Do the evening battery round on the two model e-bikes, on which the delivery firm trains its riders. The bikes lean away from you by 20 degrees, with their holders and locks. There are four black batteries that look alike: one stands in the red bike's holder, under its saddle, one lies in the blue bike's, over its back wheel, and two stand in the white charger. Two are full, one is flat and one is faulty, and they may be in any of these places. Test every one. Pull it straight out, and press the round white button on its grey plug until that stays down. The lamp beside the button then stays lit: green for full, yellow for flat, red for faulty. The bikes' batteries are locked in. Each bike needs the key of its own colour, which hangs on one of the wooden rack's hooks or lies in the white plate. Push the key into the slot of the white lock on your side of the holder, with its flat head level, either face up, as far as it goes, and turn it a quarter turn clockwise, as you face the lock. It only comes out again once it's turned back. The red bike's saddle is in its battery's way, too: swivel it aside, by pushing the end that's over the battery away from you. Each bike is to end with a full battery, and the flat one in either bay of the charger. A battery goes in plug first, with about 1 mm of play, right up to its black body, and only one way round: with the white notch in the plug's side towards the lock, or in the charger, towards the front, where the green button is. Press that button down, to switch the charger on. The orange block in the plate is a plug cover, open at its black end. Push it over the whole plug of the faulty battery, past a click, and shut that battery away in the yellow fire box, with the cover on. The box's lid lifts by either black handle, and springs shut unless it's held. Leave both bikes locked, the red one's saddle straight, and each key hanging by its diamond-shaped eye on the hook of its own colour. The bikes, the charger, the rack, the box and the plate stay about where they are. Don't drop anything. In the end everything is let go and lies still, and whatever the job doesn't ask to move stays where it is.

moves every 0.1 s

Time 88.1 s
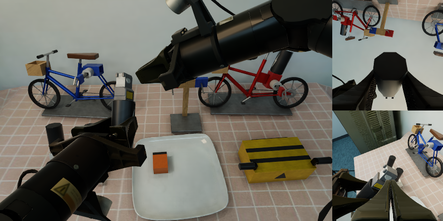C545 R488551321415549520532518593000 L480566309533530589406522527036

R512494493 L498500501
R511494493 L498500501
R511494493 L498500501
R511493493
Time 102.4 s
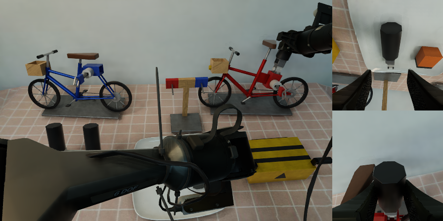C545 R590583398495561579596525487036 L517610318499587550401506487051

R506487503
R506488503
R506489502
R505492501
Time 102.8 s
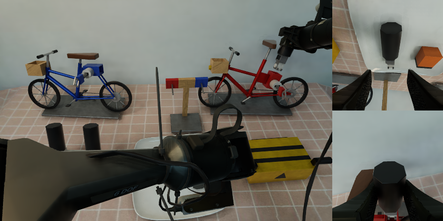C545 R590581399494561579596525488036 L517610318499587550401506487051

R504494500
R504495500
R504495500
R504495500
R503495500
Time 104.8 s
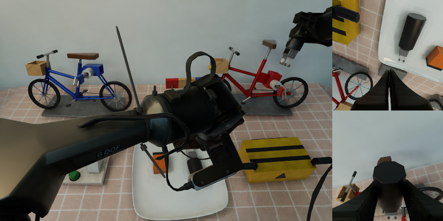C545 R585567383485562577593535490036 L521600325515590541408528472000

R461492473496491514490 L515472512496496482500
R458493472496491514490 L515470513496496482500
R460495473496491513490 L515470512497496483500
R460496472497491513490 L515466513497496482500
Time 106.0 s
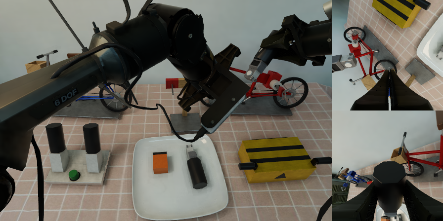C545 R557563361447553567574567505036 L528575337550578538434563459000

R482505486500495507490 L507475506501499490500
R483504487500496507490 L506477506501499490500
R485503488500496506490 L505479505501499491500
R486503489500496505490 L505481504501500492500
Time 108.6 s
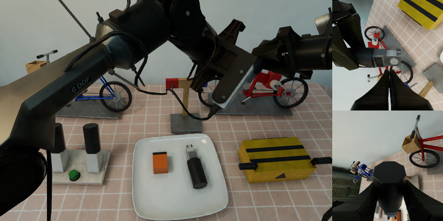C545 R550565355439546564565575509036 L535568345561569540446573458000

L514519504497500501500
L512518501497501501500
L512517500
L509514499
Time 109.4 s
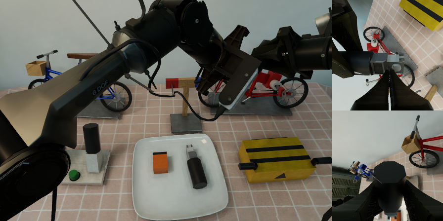C545 R550565355439546564566575509036 L538572347561569539446572457000

L487490485
L479481481
L473472479
L479479485
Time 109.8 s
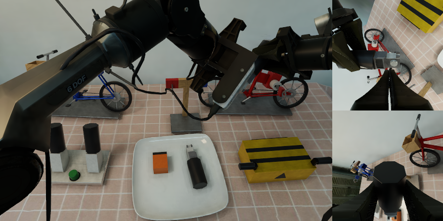C545 R549565355438546564565575509036 L533565342562569538446572457000

L487490492
L493500496
L495505497498500503500
L496504497
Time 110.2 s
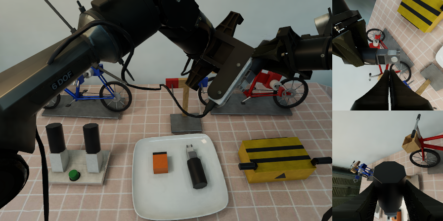C545 R549565355438546564565575509036 L531563341562569538445572457000

L496504497
L497502499
L497501500
L498501500
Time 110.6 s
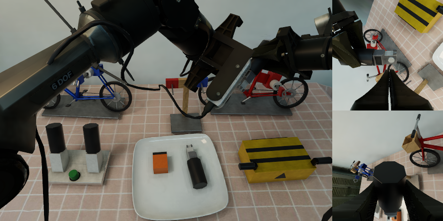C545 R549565355438546564565575509036 L531564340561570537444571456000

hold
hold
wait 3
L507508505
L513516509500500499500
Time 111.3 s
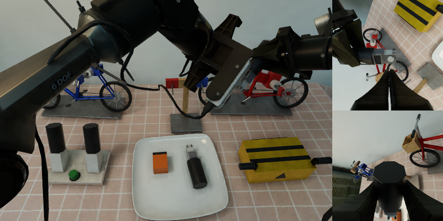C545 R549565355438546564565575509036 L531565341560571537444570456000

L514517510
L516518512
L516515510
L516512509
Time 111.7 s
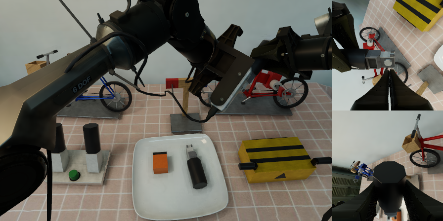C545 R549565355438546564565575509036 L533571344559572537444570455000

L516510507
L514508506
L513507505
L512507506
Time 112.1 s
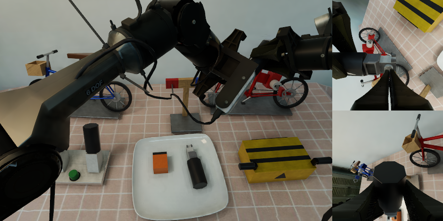C545 R550565355438546564565575509036 L536573345560571537444570455000

L512507506
L513508506
L512508505
L511508503
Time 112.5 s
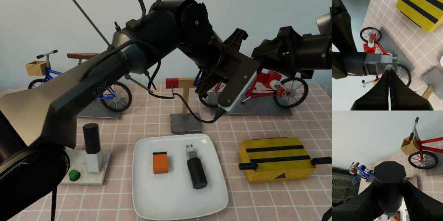C545 R550565355440546565566574509036 L537573346560571537445570456000

R498500498 L510508502
R497500498 L509508502
R497500498 L509508501
R497500498 L509509501
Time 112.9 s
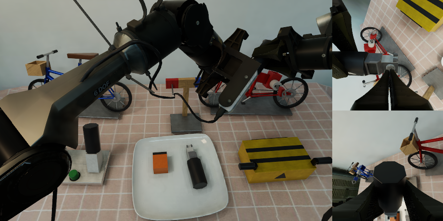C545 R551565355440546565566574509036 L537573347560571538445571456000

R497500498 L508508501
R496499498 L506506501
R495499498 L504504500
R495498497 L504504499
R495498497 L504504499
R496499498 L504504499
R496499498 L504504499
R496499498 L490489491
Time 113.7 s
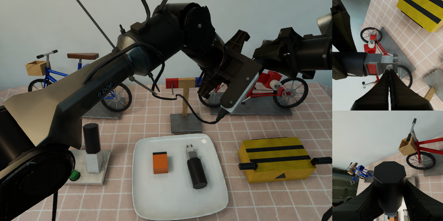C545 R551566355440547565567574509036 L538574347560570538445571456000

R496499498 L477475483
R496499498 L466467477499498498500
R503499502 L461462475499495497500
R511501506503503497490 L467476480496488495540
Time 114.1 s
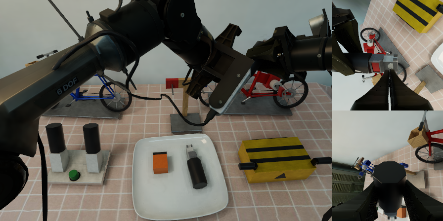C545 R546565353434545561562578510036 L530567340560571538447570453005

R513502506503504496490 L473491487494482493540
R511502506502503496490 L479505493493478492540
R509502504501503497490 L482510495493477492528
R506503502 L483510494493477491515
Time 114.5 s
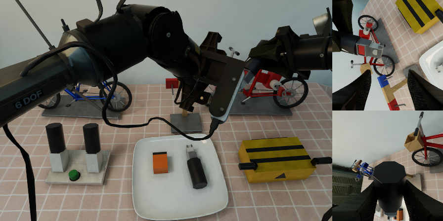C545 R549565354437546563564576509036 L524571337555571545464568436054

R503502501 L483508494493477491506
L483507494493477491500
L484507495493477491500
L484508494493477491500
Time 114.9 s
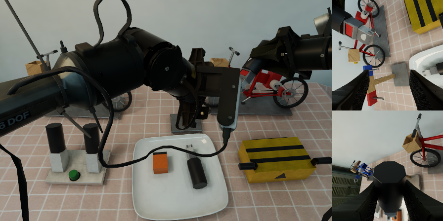C545 R549565354438546564565575509036 L520577335547571552488564424057

L483508495493476491500
L483509494493476491500
L483508495494476491500
L483509495494477491500
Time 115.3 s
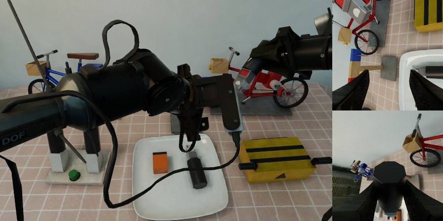C545 R549565354438546564565575509036 L516583333539573557513556419057

L483509495494477492500
L483509495493477492500
L483509494493477492500
L481510494493476492500
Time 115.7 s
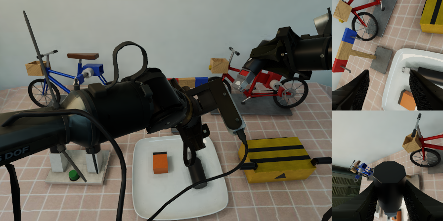C545 R549565354438546563565575509036 L513589331530575559538548421057

L480512494492476493500
L480512494492476493500
L480512494492476493500
L480514494492476493500
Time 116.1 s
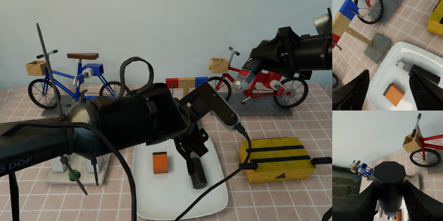C545 R549565354438546563565575509036 L510594329522578559561536430057

L479516494492476494500
L479517494492476495500
L480518493491476495500
L480519493491476495500
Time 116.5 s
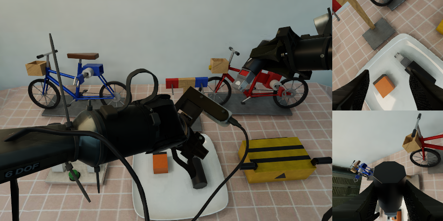C545 R549565354438546563565575509036 L506599327514581557580524445057

L480520493491476495500
L480520493491476495500
L480520493491476495500
L479520492490475494500
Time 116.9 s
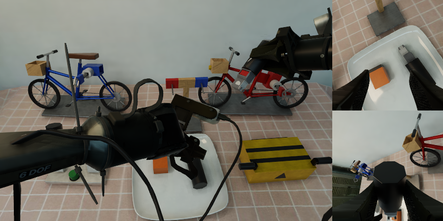C545 R549565354438546563565575509036 L502605325507585552592514464057

L479520492490475494500
L479519492490476495500
L480516494491479496500
L481514495493482497500
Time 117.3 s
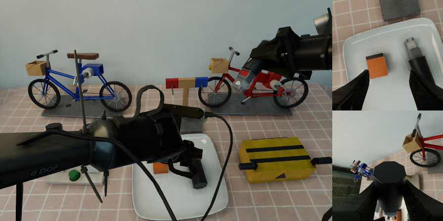C545 R549565354438546564565575509036 L499611322503589545599504485057

L485509497495488499500
L486507497496490500500
L486506497496490500500
L485507497495489499500
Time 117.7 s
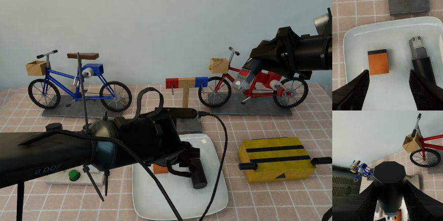C545 R549565354438546564565575509036 L498613322501591542600501495057

L484509497495488499500
L485509496495488499500
L487507497496491500500
L489504498497495501500
